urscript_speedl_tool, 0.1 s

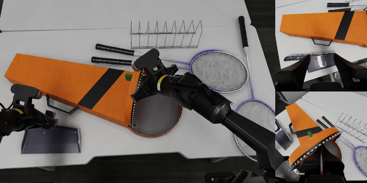R 36 683 335, -40 79 47, 77 2 63, 0. L -293 743 242, 9 89 45, 98 0 -21, 72. Camera 908, 2 92 40, 100 -2 0

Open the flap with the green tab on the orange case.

speedl(in_tool([0.067, -0.074, 0.072, 0.00, 0.00, 0.00]), a=5) # right
rq_move(255) # right
speedl(in_tool([0.000, 0.000, 0.000, 0.00, 0.00, 0.00]), a=5) # left
rq_move(71) # left
